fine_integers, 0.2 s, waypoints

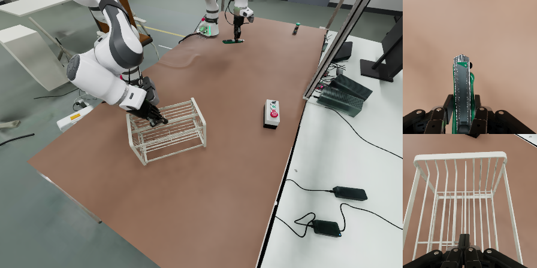R 442 -765 220, 34 41 -84, 76 -65 -1, 3. L 363 239 140, 0 1 -100, 56 -83 0, 33. Camera 814 -1086 757, -30 51 -80, 87 50 -1
44160,-76455,21997,-25518,-11589,-7317,275,36256,23904,14002,-30029,-9098,-78,3333

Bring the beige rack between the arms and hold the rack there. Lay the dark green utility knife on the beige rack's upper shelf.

45464,-70114,22052,-25561,-11632,-7343,44,37225,22654,16130,-29948,-9348,-78,1
